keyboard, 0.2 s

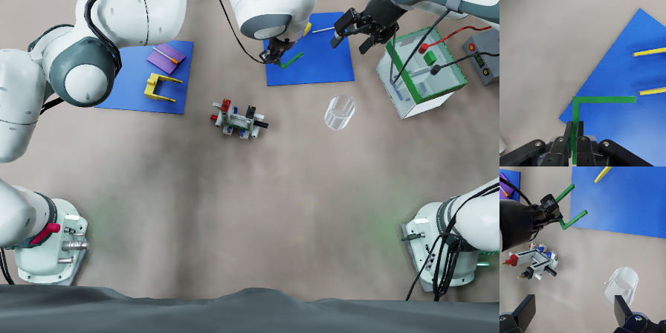R 244 880 569, -44 88 -18, 88 46 12, 87. L 83 1041 640, -7 99 10, 76 -1 65, 7. Camera 1146, 1 96 29, 100 -1 0

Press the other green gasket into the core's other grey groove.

R> a18 r1 s1 k3 e2 j7 L> a12 r22 s11 k6 q6 l2 x7
